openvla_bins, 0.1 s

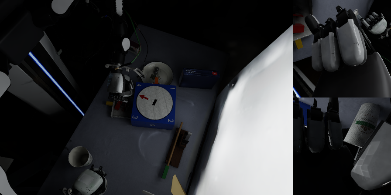R -219 371 810, -29 21 93, -56 75 -35, 89, tips 39 129 73, 44 12 81, 26 77 10, 41 75 -2, 54 74 -18. L -86 -16 932, -1 35 94, -33 88 -33, 47, tips 38 -107 77, 39 -33 80, 23 -72 14, 36 -75 1, 53 -72 -12. Camera 948, 0 -41 -91

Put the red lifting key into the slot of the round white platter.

128 128 128 128 128 128 255 128 128 128 128 128 128 128 128 128 128 128 128 128 128 128 124 135 130 128 130 132 147 128 128 128 128 128 128 128 128 128 128 128 128 128 128 128
